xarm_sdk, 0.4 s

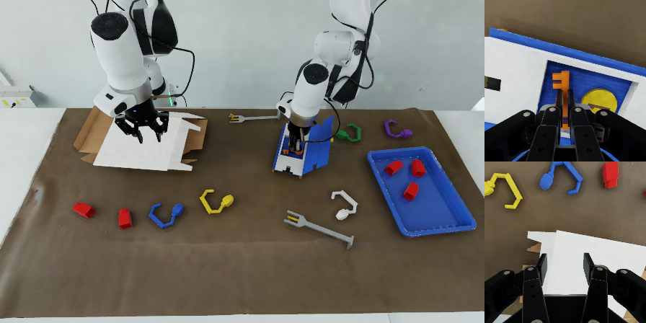R 502 -287 232, 1 -1 -100, 9 -100 1, 49. L 398 170 44, -1 -3 -100, -100 4 1, 7. Camera 1041 -46 876, -58 3 -82, 2 100 2
right.set_servo_cartesian([501.5, -287.5, 232.0, 179.6, -0.4, 5.2])
right.set_gripper_position(472)
left.set_servo_cartesian([398.0, 169.9, 43.8, 179.5, -1.5, -92.1])
left.set_gripper_position(70)

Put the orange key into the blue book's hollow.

right.set_servo_cartesian([501.4, -287.5, 232.0, 179.6, -0.3, 5.1])
right.set_gripper_position(468)
left.set_servo_cartesian([400.0, 167.0, 39.9, 179.4, -1.1, -91.6])
left.set_gripper_position(2)
